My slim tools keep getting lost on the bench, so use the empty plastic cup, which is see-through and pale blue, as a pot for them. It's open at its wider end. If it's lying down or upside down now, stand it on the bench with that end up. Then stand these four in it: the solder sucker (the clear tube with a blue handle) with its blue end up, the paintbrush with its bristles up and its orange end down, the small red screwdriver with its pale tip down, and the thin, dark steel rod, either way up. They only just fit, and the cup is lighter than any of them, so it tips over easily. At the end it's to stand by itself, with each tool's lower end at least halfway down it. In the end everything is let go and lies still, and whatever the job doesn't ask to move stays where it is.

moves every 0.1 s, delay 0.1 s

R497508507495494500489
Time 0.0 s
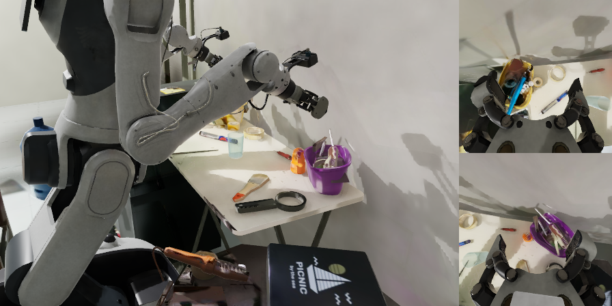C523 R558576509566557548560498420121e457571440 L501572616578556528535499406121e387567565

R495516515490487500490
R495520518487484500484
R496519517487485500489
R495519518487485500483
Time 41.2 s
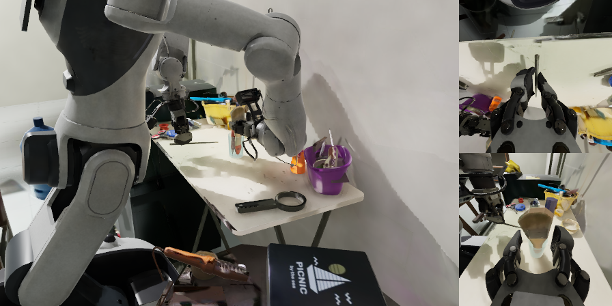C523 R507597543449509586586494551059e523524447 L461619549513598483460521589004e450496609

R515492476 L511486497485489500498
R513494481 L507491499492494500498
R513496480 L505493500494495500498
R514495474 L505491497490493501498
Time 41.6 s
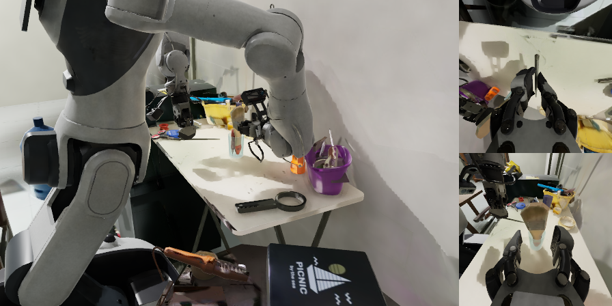C523 R511595535449509585585494552059e523522443 L463615547515594470450534580004e443493616

R518497472 L507491498490493501498
R512499485e497500487 L509489499489492501498
R505500496e497503492 L509485498487490501498
L510482499486488501498
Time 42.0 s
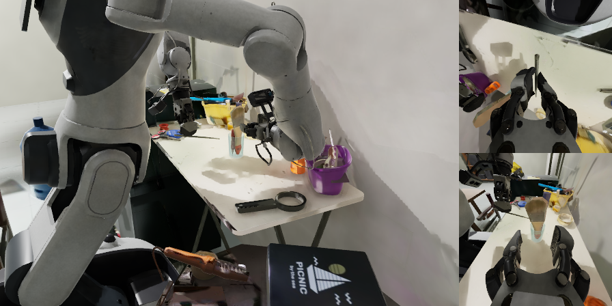C523 R515594528449509586586494551059e523520439 L465610545517588456441545566004e436493621

L510481498485488501498
L511479498485489501498
L511477499485489501498
L511475499485488501498
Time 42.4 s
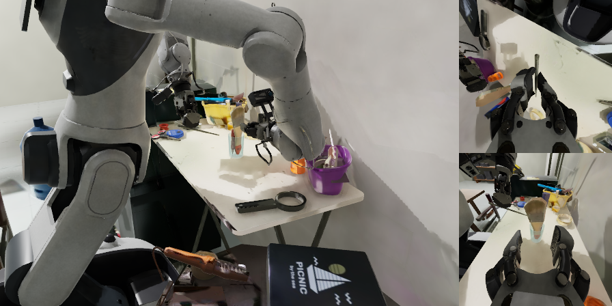C523 R516594528449509586586494551059e523521439 L468602544524577440430556544004e426493626

L510474500485488501498
L510472499485489501498
L510470500485489502498e469504509
L511469499485489502498e469505508
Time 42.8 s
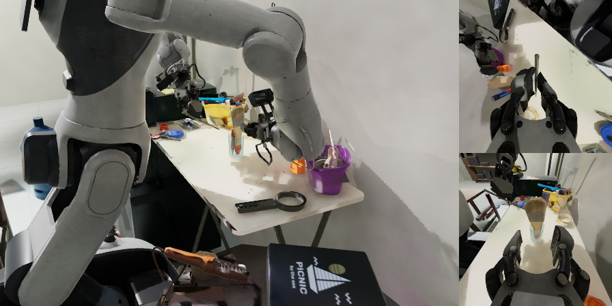C523 R516594528449509586586494551059e523521439 L471593543531565431424560523004e417493629

L510470499485488502498
L510473499484489502498
L511476499484489502498
L513480501485489503498
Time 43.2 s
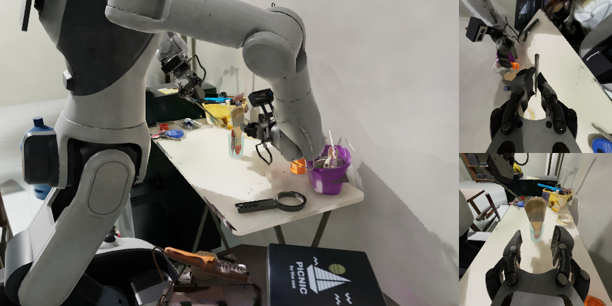C523 R516594528449509586586494551059e523521439 L475580542542548423420559493003e406495632

L513482501485489503498
L514485501486489504498
L514488500486490505498
L516490500485490504498
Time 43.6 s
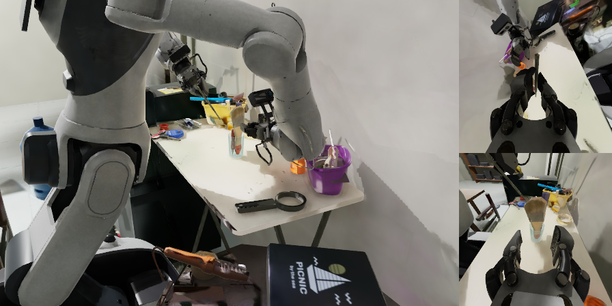C523 R516594528449509586586494551059e523521438 L481573542552534422419550468003e404498632

L517493500485490505498
Re498503495 L517496499485490506498
Re498503495 L518497499485490505498
L510499499492495503498
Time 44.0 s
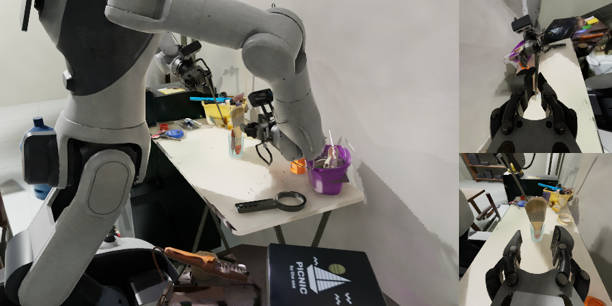C523 R516594528449509586586494551059e522521438 L488571543562521424423534446003e405502632

L509499499493496503498
L512497499491494503498
L512498499491494503498e502513498
L506499498495498502498e500509499
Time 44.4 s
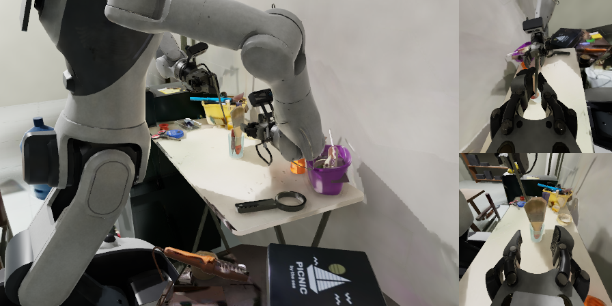C523 R516594528449509586586494551059e522522437 L491571543566516427426524438003e407506631

L506499499495498501498
L508498500494496501498
L509498499493496502498
L509498499493496502498
